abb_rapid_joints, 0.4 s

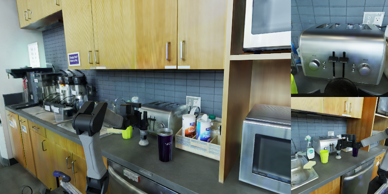R joints 19 82 49 25 11 1, 440 117 132, 98 13 -14, 13 -99 0, 74. Camera -366 -582 503, 76 63 -18, 64 -77 -3
MoveAbsJ [19.1,82.1,49.3,24.7,11.4,1.4], vmax, fine, tool0;
g_MoveTo 73.8;

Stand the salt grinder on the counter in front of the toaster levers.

MoveAbsJ [21.1,70.8,43.8,17.3,13.4,1.5], vmax, fine, tool0;
g_MoveTo 73.9;
